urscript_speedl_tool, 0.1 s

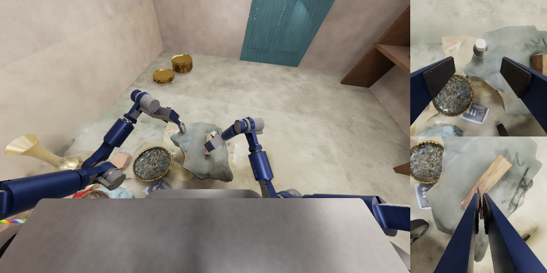R 48 636 409, -26 91 33, 80 1 60, 5. L -189 593 542, 21 89 40, 94 -7 -34, 72. Base. Camera 973, 1 81 59, 100 -1 0

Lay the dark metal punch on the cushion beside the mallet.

speedl(in_tool([0.040, -0.032, 0.013, -0.07, 0.02, 0.20]), a=5) # right
rq_move(255) # right
speedl(in_tool([0.000, 0.000, 0.000, 0.00, 0.00, 0.00]), a=5) # left
rq_move(43) # left
set_base([0.000, 0.000, 0.00])
